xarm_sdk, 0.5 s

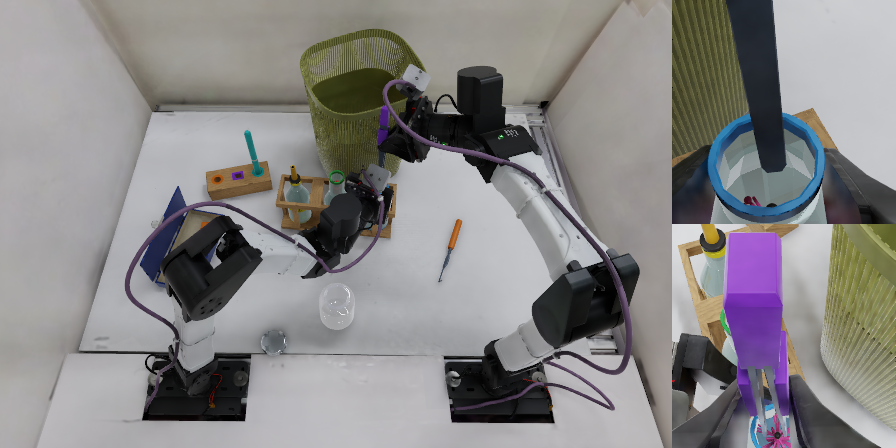R 376 -70 311, 39 86 -33, 91 -41 1, 18. L 379 -72 150, 87 -49 -8, -49 -87 0, 42. Camera -167 14 940, 50 1 -87, 0 -100 -1
right.set_servo_cartesian([375.5, -70.5, 311.0, 179.0, -70.4, 66.8])
right.set_gripper_position(166)
left.set_servo_cartesian([378.9, -71.9, 150.2, -177.1, -85.5, -32.3])
left.set_gripper_position(401)

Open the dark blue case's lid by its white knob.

right.set_servo_cartesian([375.4, -71.1, 294.8, 178.4, -70.5, 67.4])
right.set_gripper_position(155)
left.set_servo_cartesian([379.0, -71.9, 150.2, -177.3, -85.5, -32.2])
left.set_gripper_position(258)
